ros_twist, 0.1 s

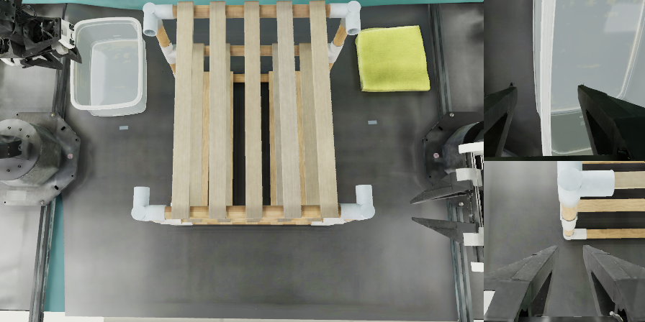R -126 -230 295, 0 64 -77, 100 1 0, 18. L 194 381 94, 4 -29 -96, 10 -95 29, 45. Camera -163 -1 811, 20 2 -98, 1 -100 -2

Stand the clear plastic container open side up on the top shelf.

right_twist: {linear: {x: 0.000, y: 0.000, z: 0.000}, angular: {x: 0.00, y: 0.00, z: 0.00}}
right_gripper: {position: 0.018}
left_twist: {linear: {x: 0.002, y: -0.016, z: -0.039}, angular: {x: 0.00, y: 0.00, z: 0.00}}
left_gripper: {position: 0.045}
